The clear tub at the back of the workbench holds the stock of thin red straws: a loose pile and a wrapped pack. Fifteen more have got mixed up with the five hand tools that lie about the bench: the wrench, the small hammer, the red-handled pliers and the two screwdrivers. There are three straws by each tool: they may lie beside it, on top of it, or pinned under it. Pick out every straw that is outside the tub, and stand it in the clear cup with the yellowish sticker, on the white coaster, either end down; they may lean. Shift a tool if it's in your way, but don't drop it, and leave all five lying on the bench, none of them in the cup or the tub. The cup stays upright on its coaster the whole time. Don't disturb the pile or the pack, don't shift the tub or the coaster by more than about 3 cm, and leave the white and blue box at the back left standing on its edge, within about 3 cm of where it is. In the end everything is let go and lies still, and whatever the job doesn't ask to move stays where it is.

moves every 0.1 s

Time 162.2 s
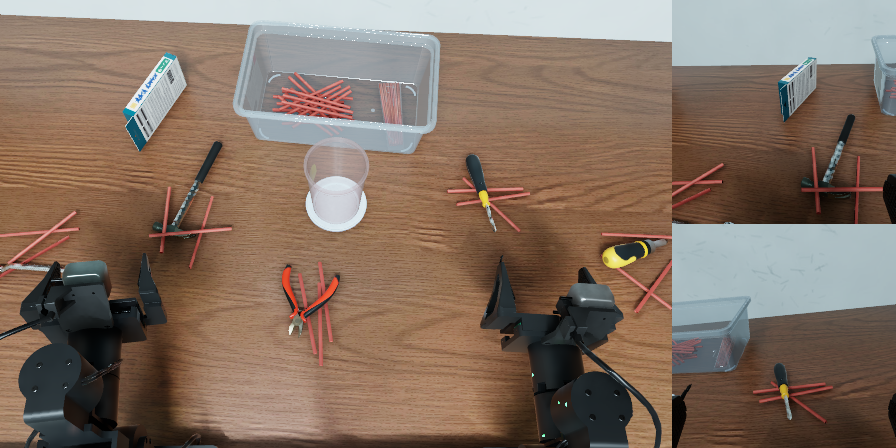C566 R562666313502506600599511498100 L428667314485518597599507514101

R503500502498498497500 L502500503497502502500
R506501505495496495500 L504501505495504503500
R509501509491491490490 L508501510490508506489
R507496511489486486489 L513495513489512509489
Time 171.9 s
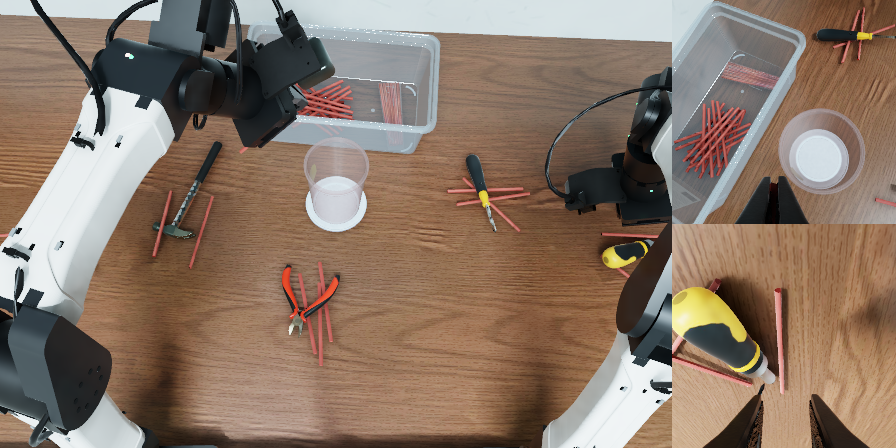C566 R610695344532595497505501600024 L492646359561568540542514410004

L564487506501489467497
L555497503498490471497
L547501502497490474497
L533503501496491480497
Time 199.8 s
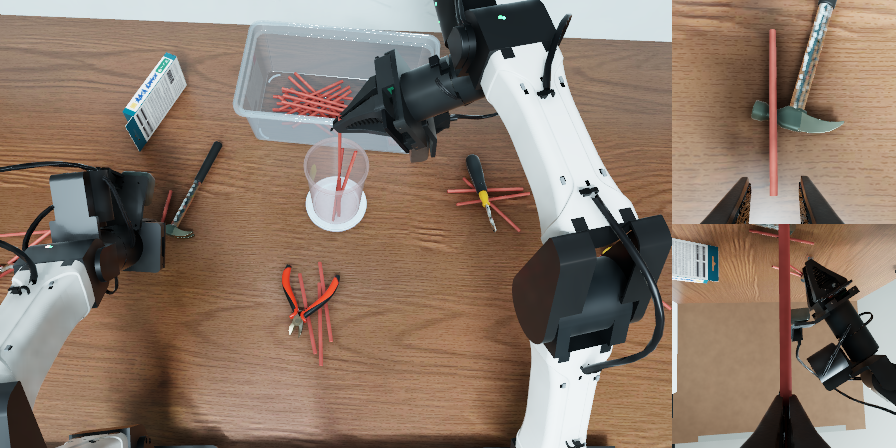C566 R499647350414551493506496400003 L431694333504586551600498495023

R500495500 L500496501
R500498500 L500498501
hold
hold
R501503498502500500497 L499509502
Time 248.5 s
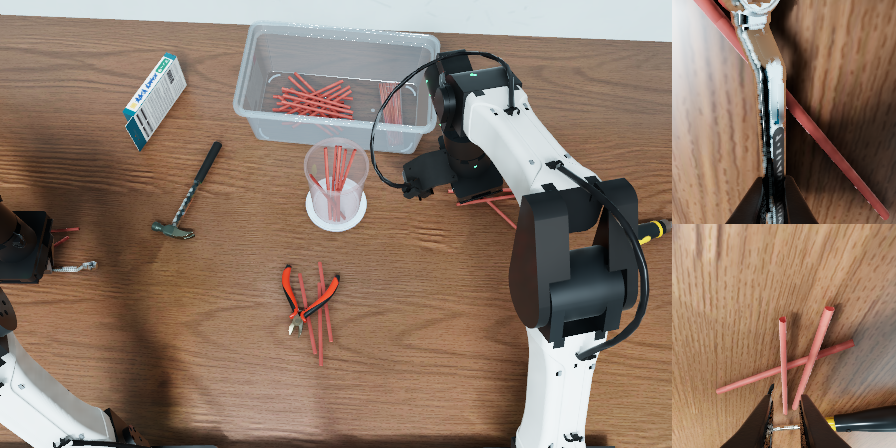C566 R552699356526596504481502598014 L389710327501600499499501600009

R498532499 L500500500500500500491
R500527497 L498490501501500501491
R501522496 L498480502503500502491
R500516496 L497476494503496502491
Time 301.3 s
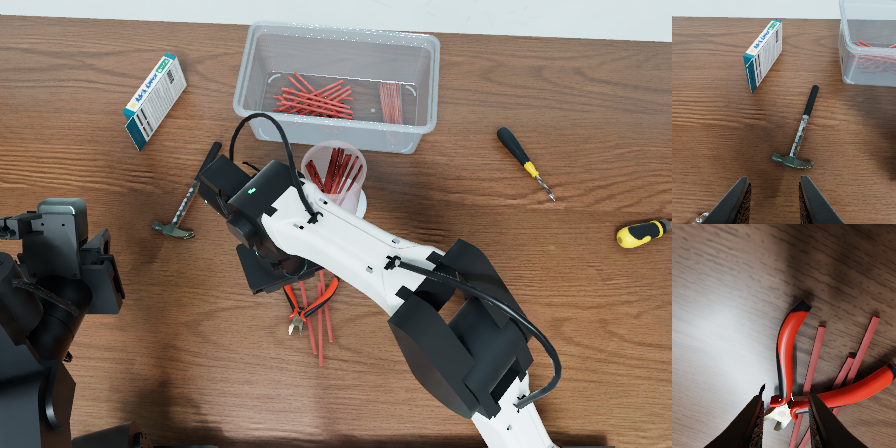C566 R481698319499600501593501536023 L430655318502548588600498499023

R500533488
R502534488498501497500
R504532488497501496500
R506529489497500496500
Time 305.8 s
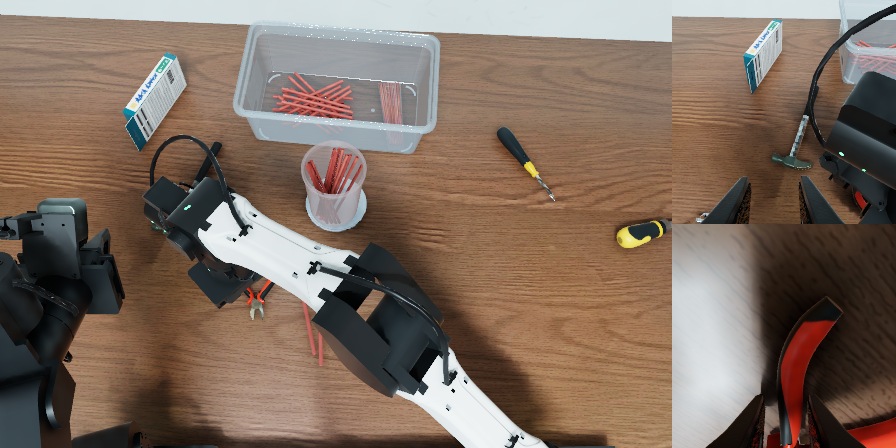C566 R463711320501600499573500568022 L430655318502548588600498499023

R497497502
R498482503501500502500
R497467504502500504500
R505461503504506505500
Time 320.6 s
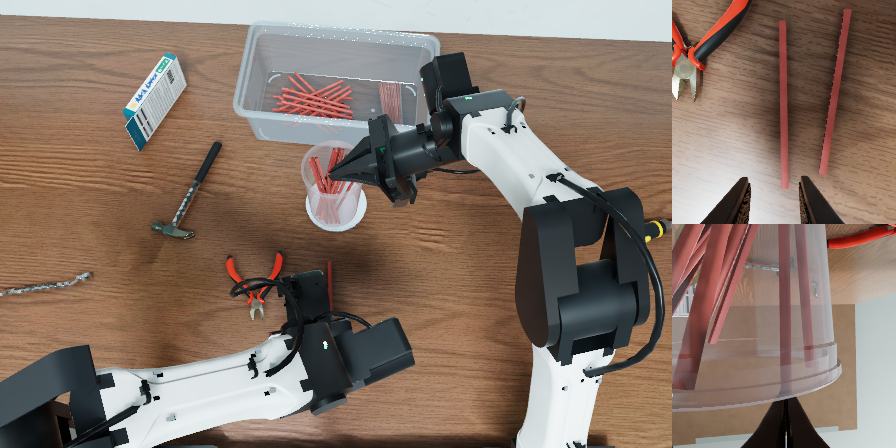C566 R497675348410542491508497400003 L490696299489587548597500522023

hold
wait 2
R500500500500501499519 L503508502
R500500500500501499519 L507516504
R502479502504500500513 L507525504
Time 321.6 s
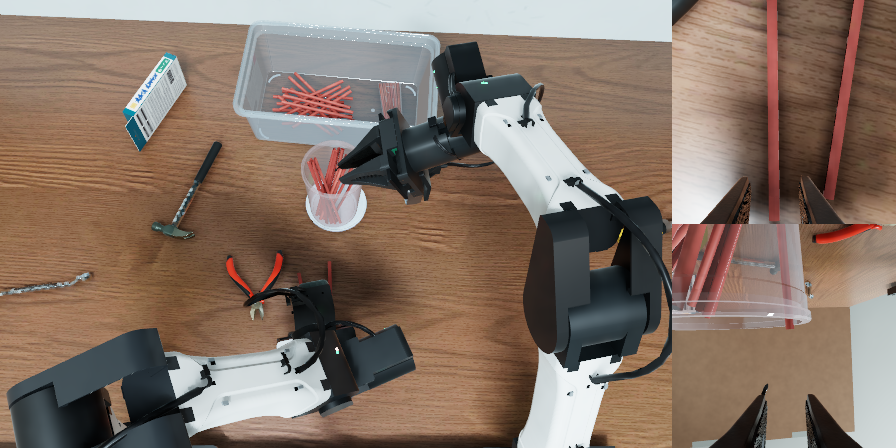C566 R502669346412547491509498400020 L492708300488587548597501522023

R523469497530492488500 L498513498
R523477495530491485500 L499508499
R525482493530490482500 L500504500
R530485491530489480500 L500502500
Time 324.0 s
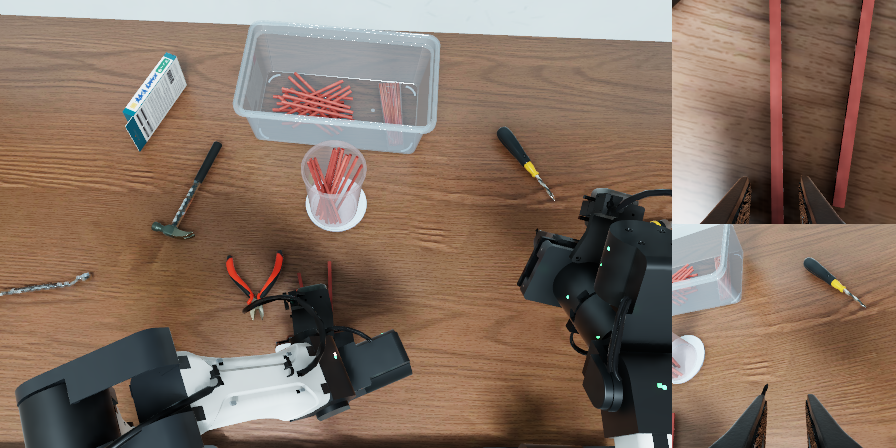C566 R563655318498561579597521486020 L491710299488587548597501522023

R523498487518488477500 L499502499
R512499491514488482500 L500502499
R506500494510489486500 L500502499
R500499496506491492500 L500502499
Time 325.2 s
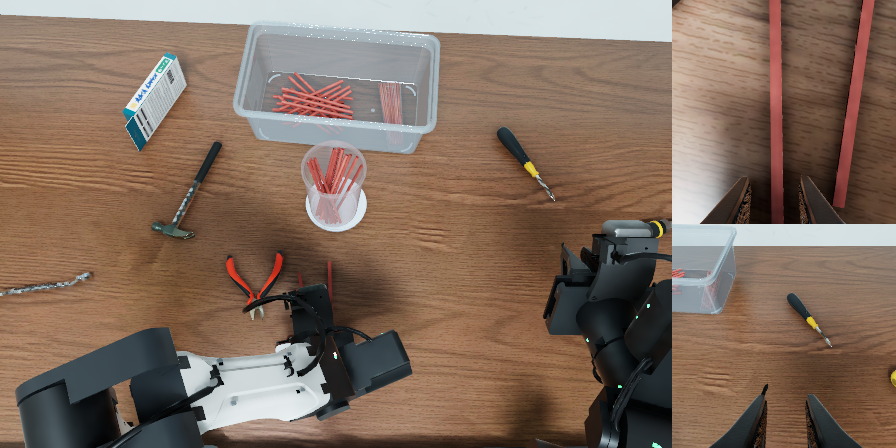C566 R568655314499547588600502500020 L491710299488587548597501522023

L500502499
L500502499
L500502499
L500502499
L500502499
L500502499
L500502499
L500502499
L500502499
L499502499
L500502499
L500502499
L500502499
L500502499
L499502499
R501498500 L499502499
R501498500 L500502499499500500476
R500498500 L499502499499500500476
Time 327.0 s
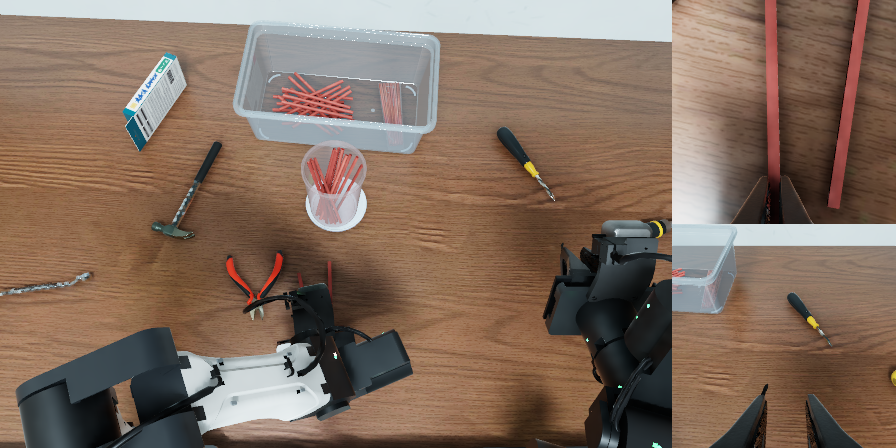C566 R568655314499547588600502500020 L492710300489587549597500522004

L498502498498500501494
L498502498
L499502498
L499502498
L508483503500501497498
L517464507502501493498
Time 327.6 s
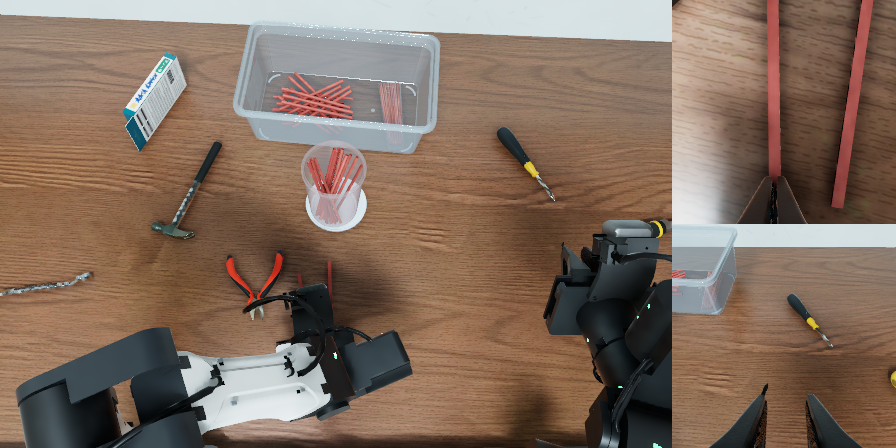C566 R568655314499547588600502500020 L491710299487587548597502522003

L518443509501499490498
L520427512501497486498
L517420516496492480498
L512421520491487476498
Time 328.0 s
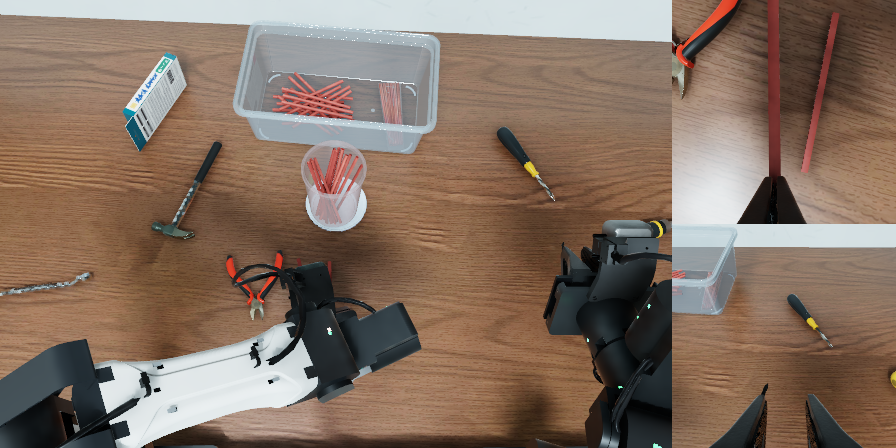C566 R568655314499547588600502500020 L493692301491590543596496528002

L510431520487484474498
L510441518485483473498
L510450516483483473498
L511453516482482473498
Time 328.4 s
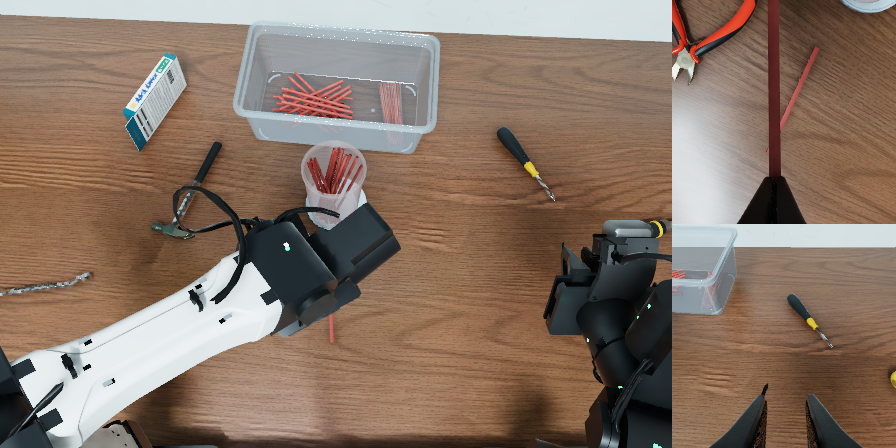C566 R568655314499547588600502500020 L493676308504597525585484549002

L513456519481482473498
L514461521480482474498
L515460525481482473498
L517456527482482472498
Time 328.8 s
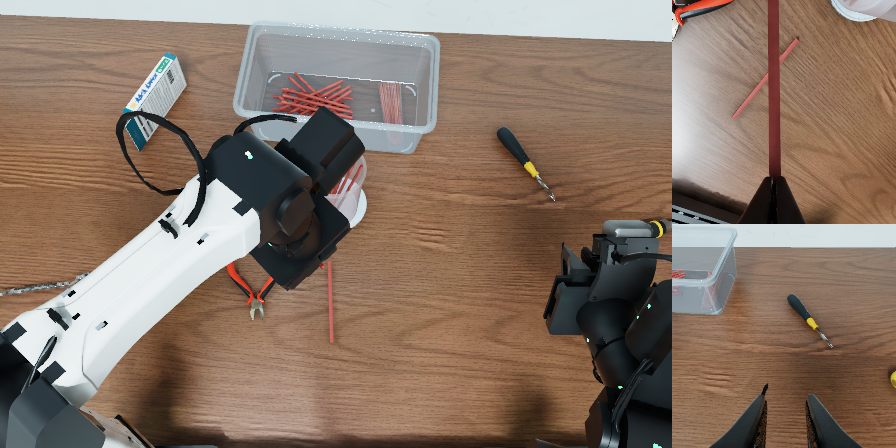C566 R568655314499547588600502500020 L494666316520598506568481571002

L519454530484481471498
L519455532484481471498
L519455533485482472498
L519455534487483473498
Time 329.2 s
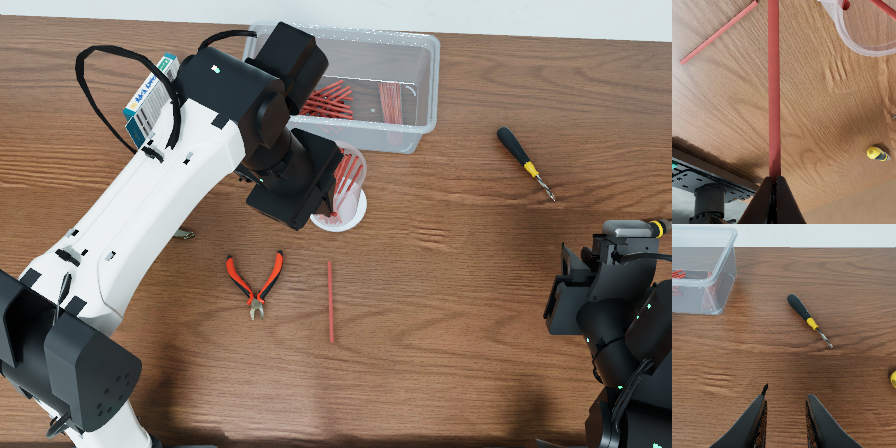C566 R568655314499547588600502500020 L498656328542591496547482587002

L518456533490484474498
L516457532490485475498
L514462530490485476498
L513466531489486477498
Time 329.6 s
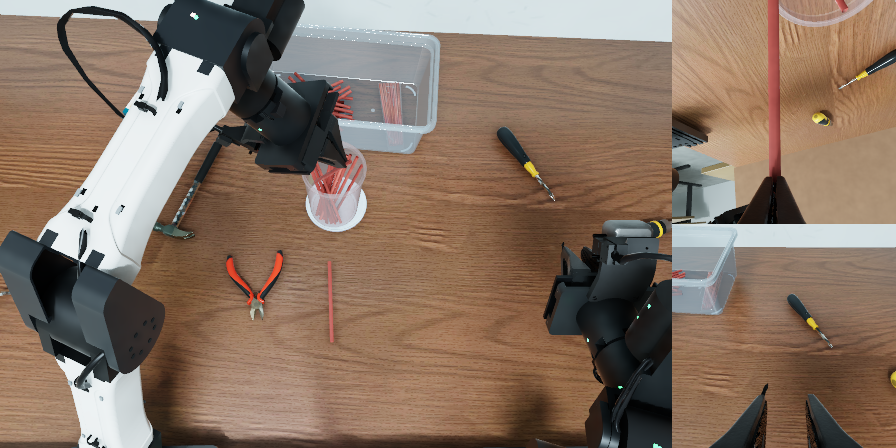C566 R568655314499547588600502500020 L502648340561579495528485595002

L511472528488486478498
L511476528488487478498
L508486520487488482498
L506495514486490486498
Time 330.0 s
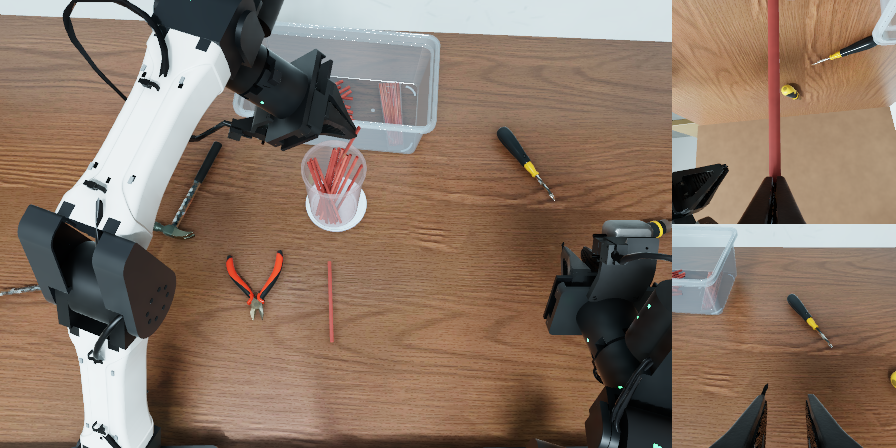C566 R568655314499547588600502500020 L505647349573568494513495599002

L504494506490494490498
L502493502493496493498
L500491500497498495498
L499491501499499496498
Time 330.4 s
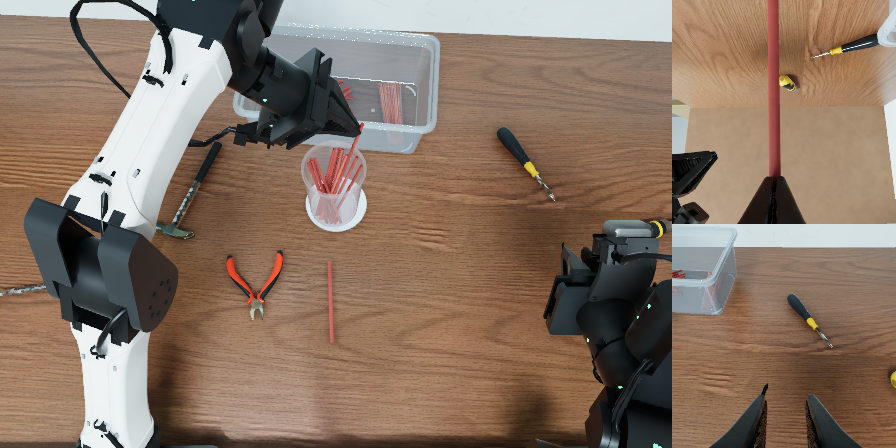C566 R568655314499547588600502500020 L506647349576565492509502600002

L499491501499499496498
L499491501500499496498
L499492501500499497498
L499494501
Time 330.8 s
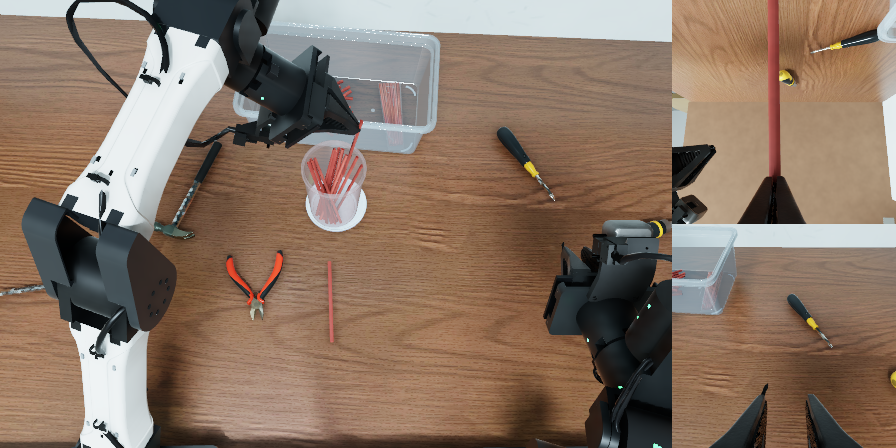C566 R568655314499547588600502500020 L506646350577563492508503600002

L500495500
L500495500
L500496500
L500496500
L500496500
L500496500
L500497500
L500497500
L500497500
L500497500
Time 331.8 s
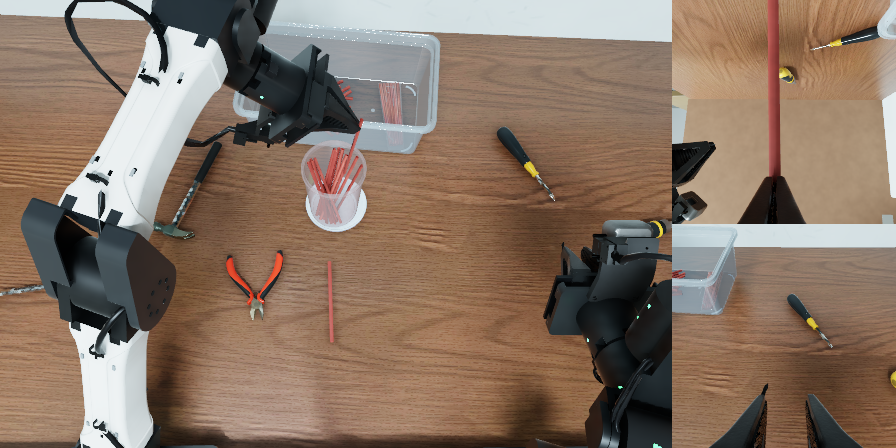C566 R568655314499547588600502500020 L506646350578562492508503600002

L500498500
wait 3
R491501498499500500500 L498503498502500500498
R482502497497500500500 L496508497504500499498
R468507494494501500505 L492527494
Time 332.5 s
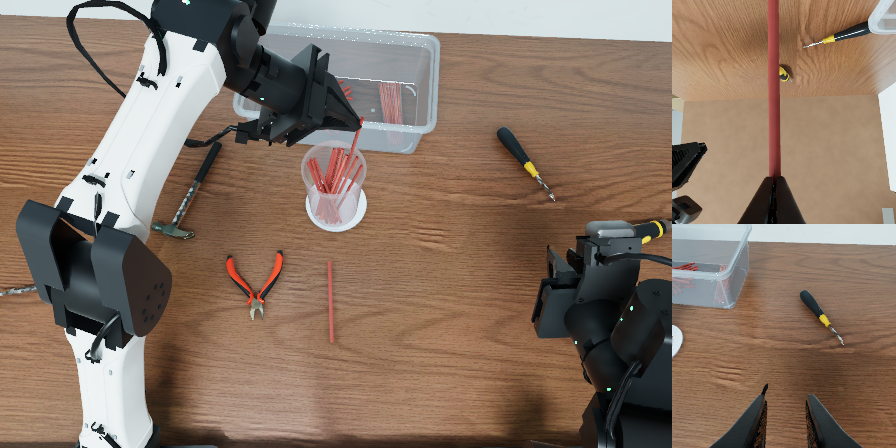C566 R562656314494549587600501506022 L506647351579561495508498600002

R462511493491504500505 L490542494
R455521491488508500500 L490553494497501501498
R454528493487513499500 L490557494497502501498
R453532495487516499500 L492548494498502501498
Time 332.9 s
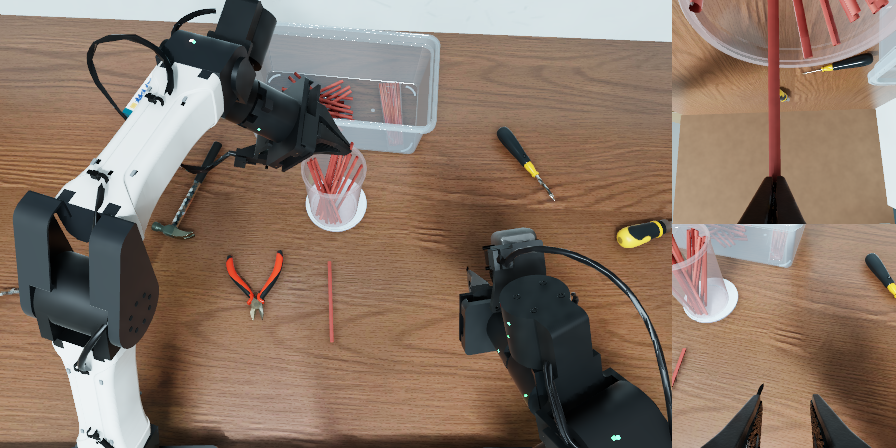C566 R539664309487563576599501516025 L503663351579562496506499600002

R453529497489517501500 L493540494
R449526499491516503500 L495536494497502501498
R443528499491514505500 L495538493495502501498
R440534497490511505500 L497531494495502501498
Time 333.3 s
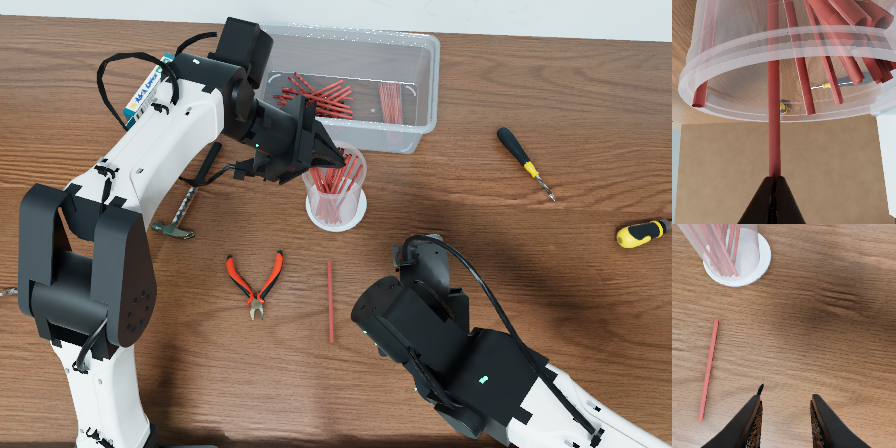C566 R519675308494575566600500510025 L502670351579562496507498600002

R439539495489509505500 L497526494495502501498
R446538495489507504500 L498522494495502501498
R452539493489506503500 L498521494496501501498
R464532493491505503500 L498521494495501501498
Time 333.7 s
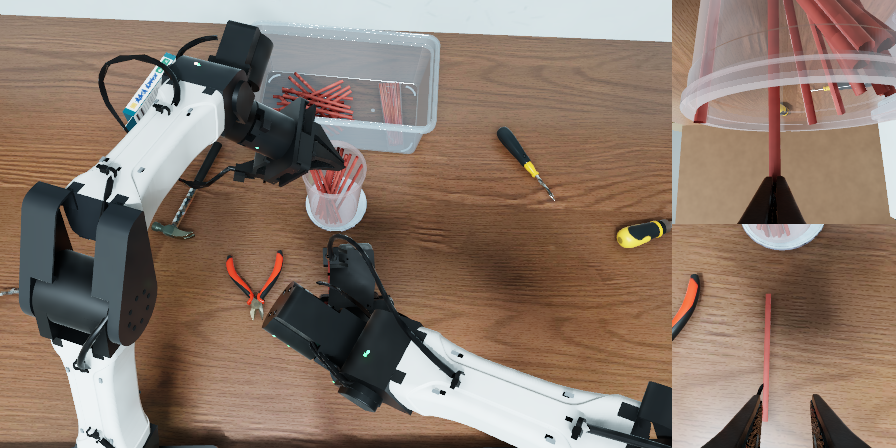C566 R501687307496582557600502505025 L502671351579562495507499600002

R472526493492503503500 L498521494495501501498
R492524492494503500500 L498516496496501501498
R507525489495502496500 L499511497
R511521490496501496500 L499505498
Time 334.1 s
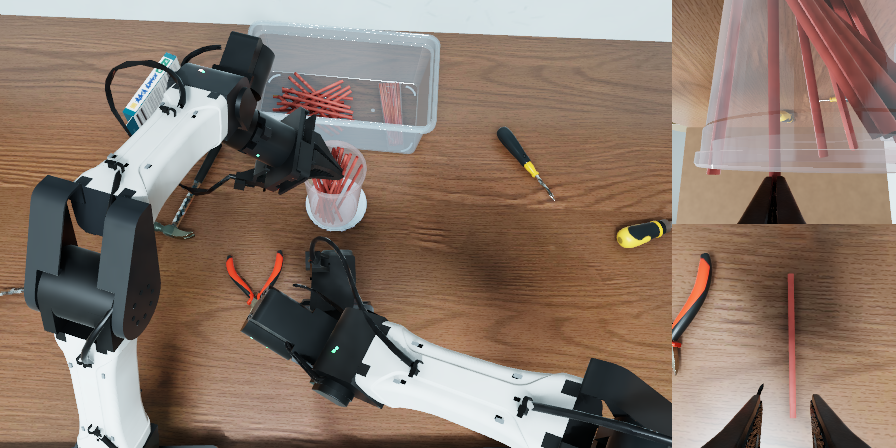C566 R497692306496585553600503503025 L502676350578562493508502600002

R511519491497501496500 L500502499
R509517493497501496500
R508515494498501497500
R508515494498501497500
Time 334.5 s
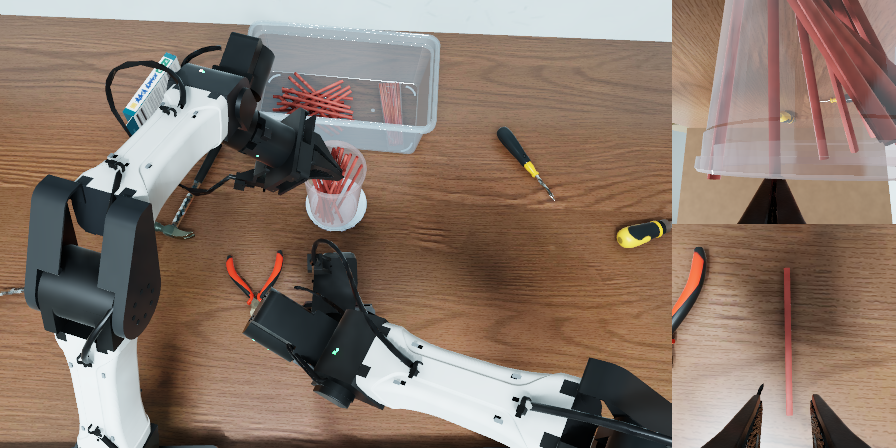C566 R498693306496585552600503502025 L502676350578562492508502600002

R508515494498500496500
R507512495498500496500
R504507497
R502503498
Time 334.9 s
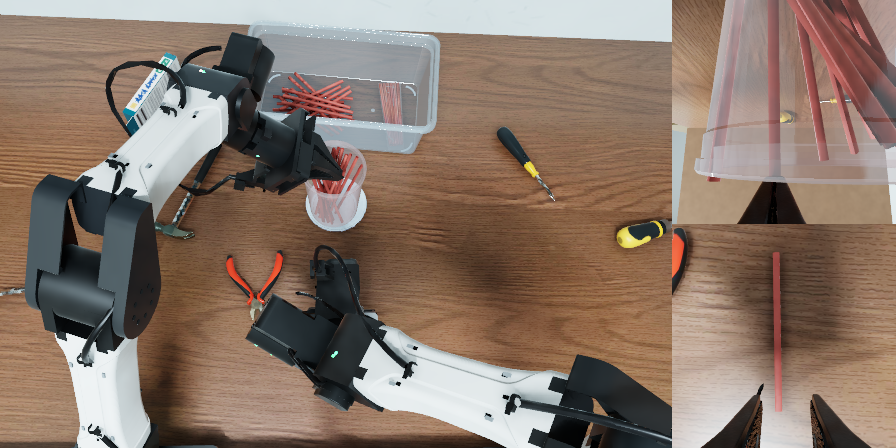C566 R499696305499586550600500502025 L502676350578562492508502600002

R501501499
hold
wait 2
R497508501 L500499500500500500518
R492516502 L500499500500500500518
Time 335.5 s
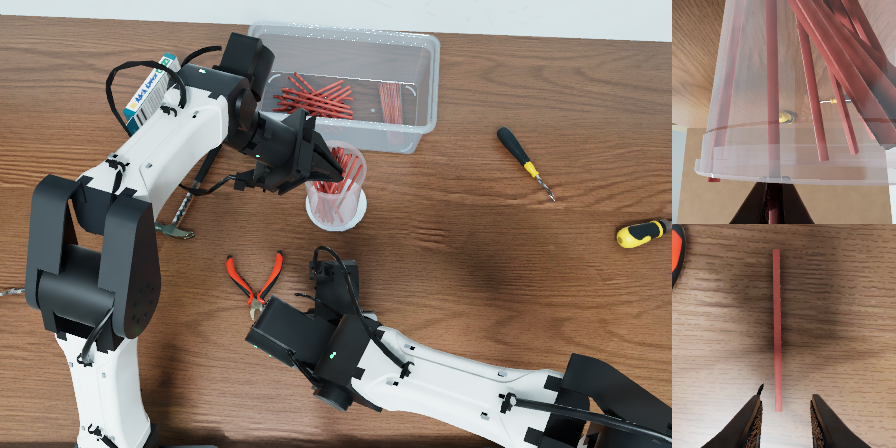C566 R499698305499586550600500502025 L502676350578562492508502600013

R492525502 L501478504504500499512
R496529500 L502456508508500498500
R501525499 L491450504513502501500
R503520498 L480452499517504504500
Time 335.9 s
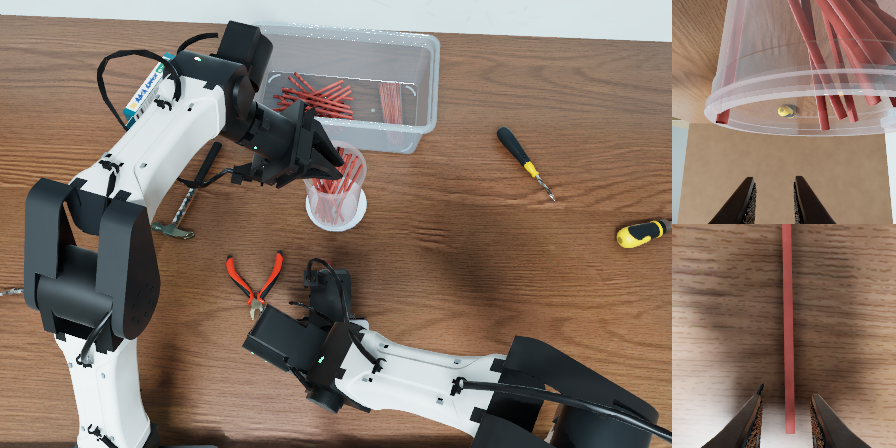C566 R498707305499587550600499502025 L500671349577563491509503600019

R503515498 L473460493521507509500
R503513498 L472464496527509513500
R502508499 L472471495529511517500
R501503500 L469477492529513520500
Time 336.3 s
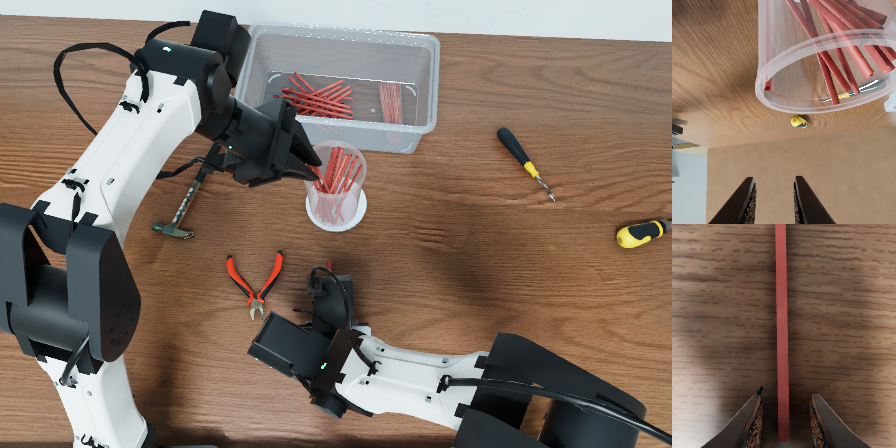C566 R498711304499587550600500502025 L493664345569572496518489598019

L464484489528514523500
L460490485527514525500
L458494484527515527500
L456494483526516528500
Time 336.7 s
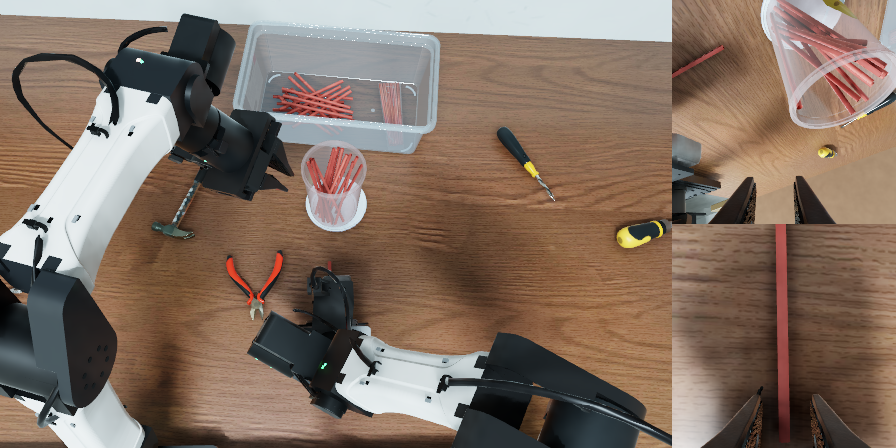C566 R498711304499586550600500502025 L483663340553584504535473590019

L455490484527516528500
L455487485528516528500
L455484487530516528500
L456482489530516528500
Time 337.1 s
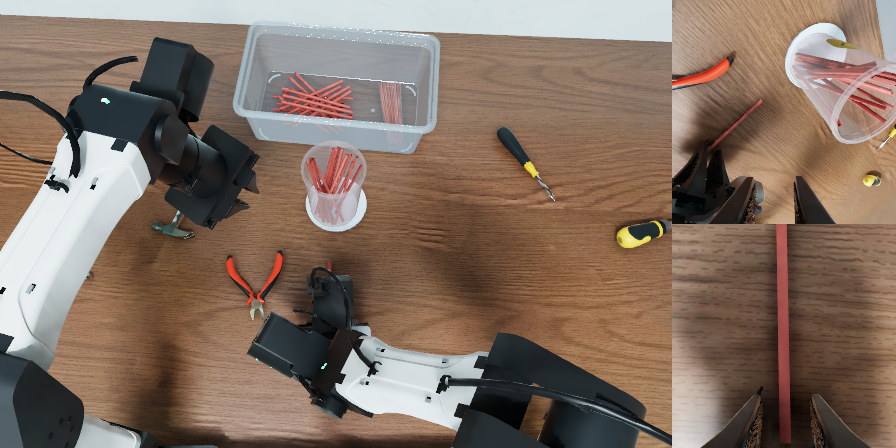C566 R498711304499586550600500502025 L472662333536591519555463574019

L455483489529516529505
L455484489529516529505
L454484488528516529500
L454484487528515529500
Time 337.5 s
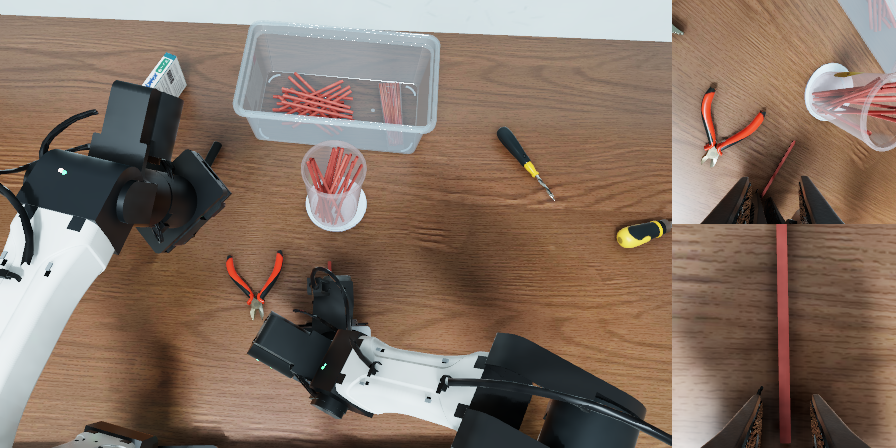C566 R498711304499586551600500502025 L460659329521589541574458552023

L454484487527515530500
L455485486526515530500
L455486486526515530500
L456487485525515531500
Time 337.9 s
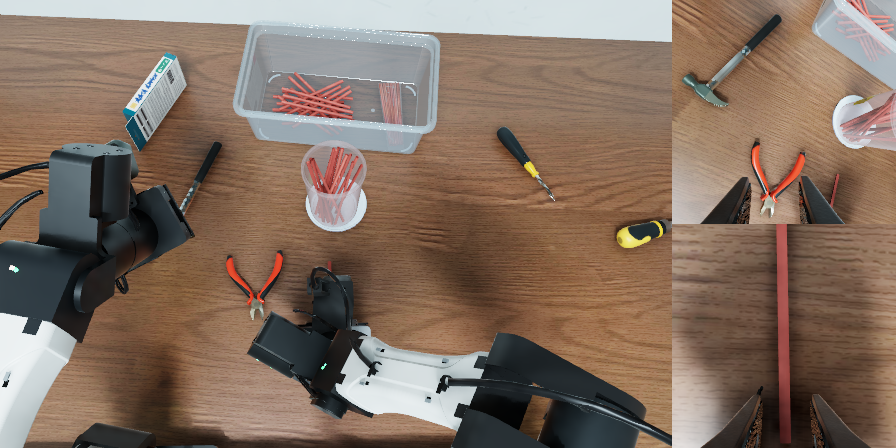C566 R498711304499586551600500502025 L448657324510577563589465529023

L458489484524515531500
L460490483524515531500
L466493485521515528500
L475495486518516526500
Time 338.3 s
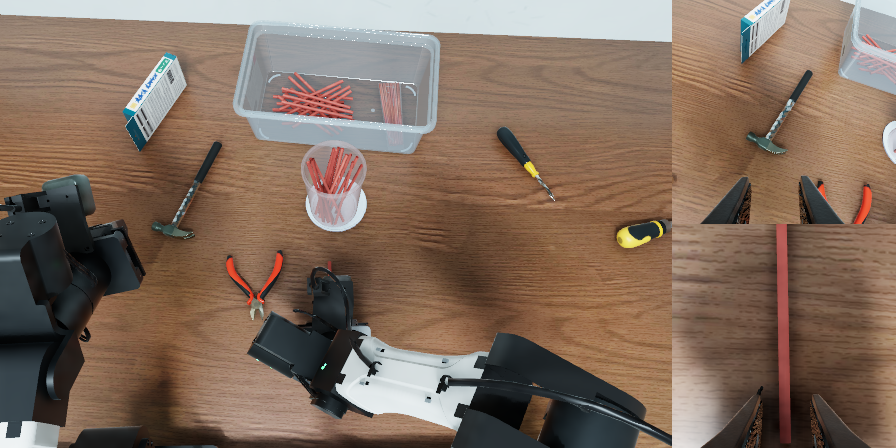C566 R498711304499586551600500502025 L433655320498559581597483514023

L486495490514515521500
L493498492511514517500
L499495497508511511500
L503493499506508508500
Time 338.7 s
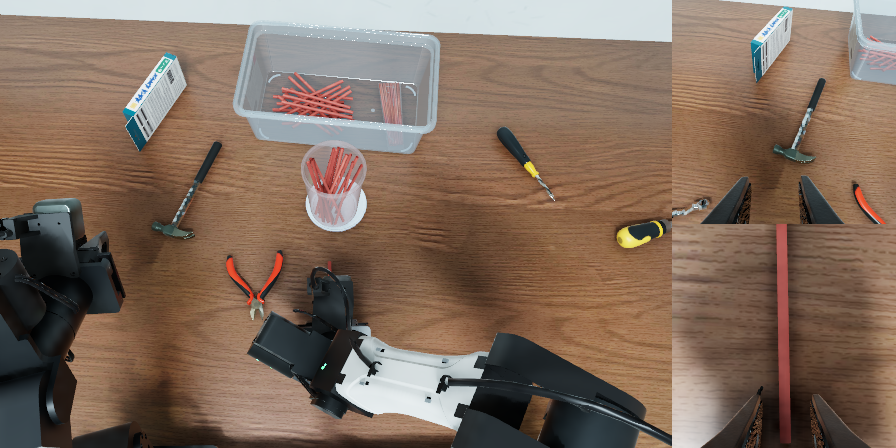C566 R498711304499586551600500502025 L429657318500552586600495504023

L504491500505505505500
L502491499505503504500
L501491499504502504500
L500492500504501503500
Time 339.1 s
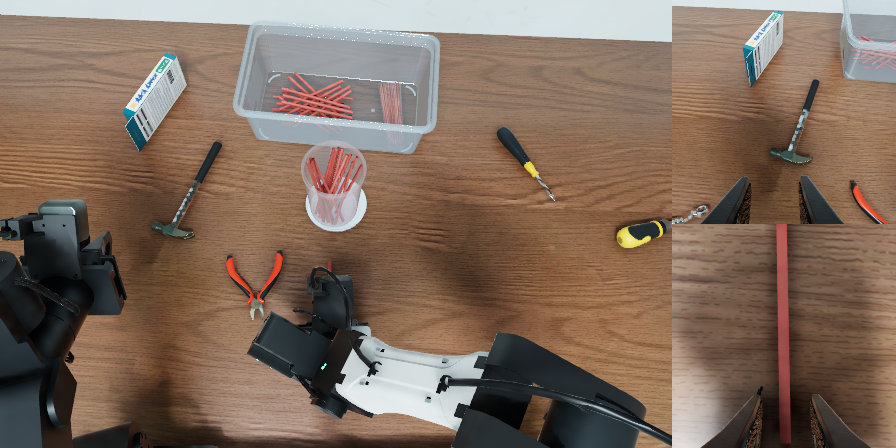C566 R498711304499586551600500502025 L430656318501550587600497500023

L499493500503500503500
L499496500
L499498500
hold
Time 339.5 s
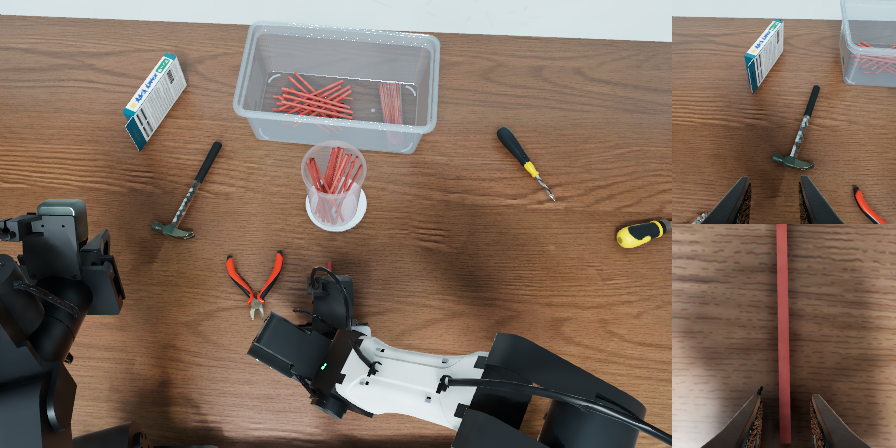C566 R498711304499586551600500502025 L430655318501548588600498500023

hold
hold
R501501500499499500474
R501501500499499500474
R502501499499499499493
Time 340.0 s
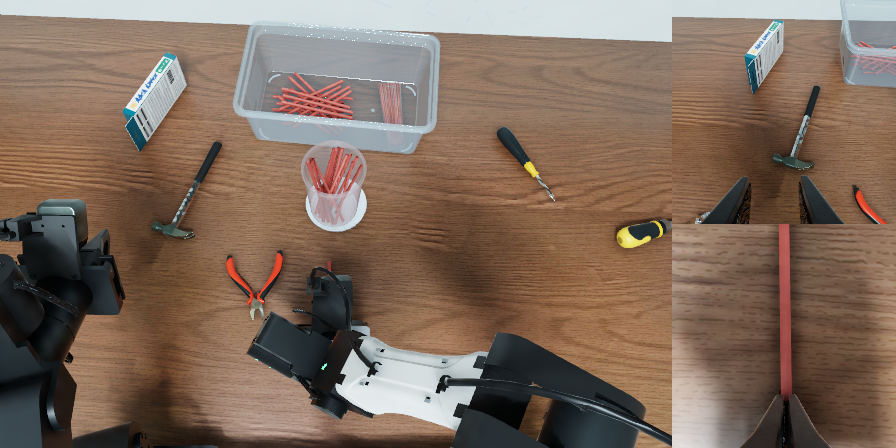C566 R498711304498586551600501502003 L430655318501548588600498500023

R502501499
R502501499
R502501499
R493481504501499503498
R484461508503499506498
R483443509501501509498
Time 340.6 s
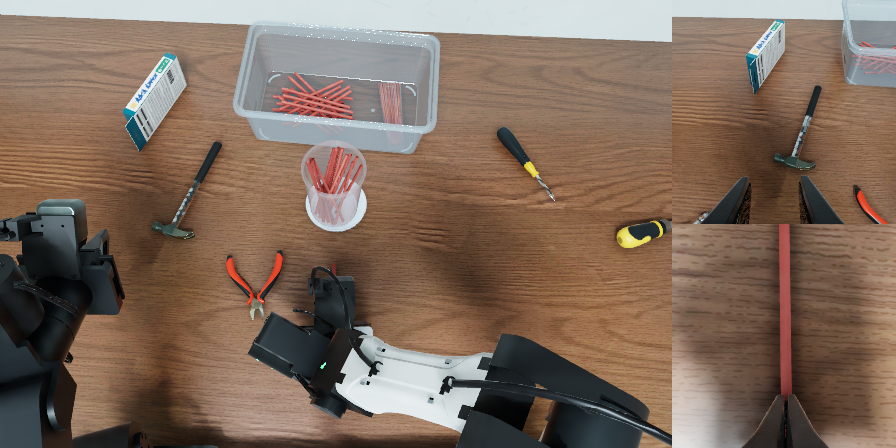C566 R499709303502587549600497503002 L430655318501548588600499500023

R480427511501502513498
R480418514496508519498
R485417516491513523498
R487428516487517525498
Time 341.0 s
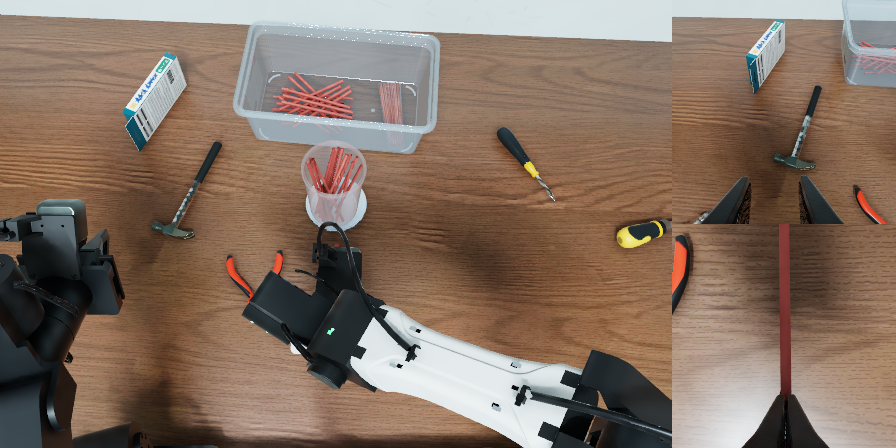C566 R499690306498591541600505493002 L430655318501548588600499500023

R489439512484518525498
R490449509482518524498
R490453509481518524498
R489454510481518524498
